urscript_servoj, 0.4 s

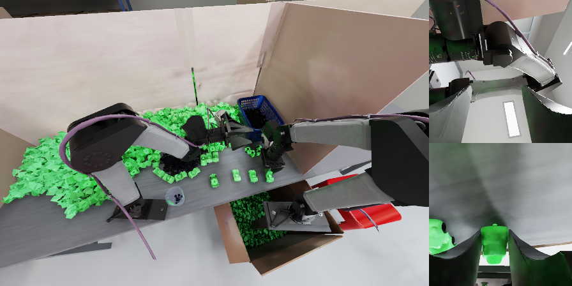R joints 17 87 42 -45 0 17, 174 -243 19, 0 0 -100, 0 -100 0, 30. L joints -48 105 44 72 32 -96, 214 -110 238, 17 -97 15, -2 15 99, 64. Camera -75 -1 569, 61 3 -79, 3 -100 -2
servoj([0.3018, 1.5132, 0.7243, -0.7831, -0.0023, 0.2999]) # right
rq_move(166) # right
servoj([-0.8391, 1.8365, 0.7617, 1.2535, 0.5499, -1.6748]) # left
rq_move(67) # left

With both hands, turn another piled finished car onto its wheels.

servoj([0.2989, 1.5254, 0.7224, -0.7795, 0.0038, 0.2971]) # right
rq_move(93) # right
servoj([-0.8385, 1.8365, 0.7617, 1.2535, 0.5499, -1.6722]) # left
rq_move(64) # left
